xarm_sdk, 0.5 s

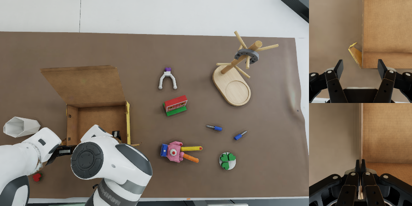R 381 125 81, -6 0 -100, 100 7 -6, 4. L 378 340 101, 1 1 -100, 7 -100 -1, 70. Camera 462 0 751, 15 -2 -99, 1 -100 2
right.set_servo_cartesian([381.2, 124.9, 81.3, -176.8, -0.2, 93.9])
right.set_gripper_position(38)
left.set_servo_cartesian([377.6, 339.7, 100.6, -179.4, -0.5, 4.1])
left.set_gripper_position(677)

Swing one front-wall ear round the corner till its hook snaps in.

right.set_servo_cartesian([380.4, 125.5, 82.6, -177.0, -0.3, 93.9])
right.set_gripper_position(3)
left.set_servo_cartesian([384.8, 337.2, 83.4, -179.7, 0.2, 3.9])
left.set_gripper_position(683)
